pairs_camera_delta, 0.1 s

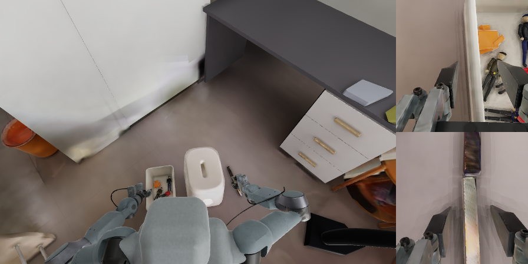R 271 368 1549, -19 2 98, 92 -33 19, 44. L -338 394 1425, 14 -3 99, 98 -16 -14, 43. Camera 1542, 1 -49 -87

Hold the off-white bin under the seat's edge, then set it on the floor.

R: position x=+0 y=-2 z=-11 rotation rx=+0.1 ry=-0.1 rz=+0.1 grip=+1 | L: position x=-1 y=+0 z=-15 rotation rx=+0.1 ry=+0.1 rz=+0.2 grip=+1
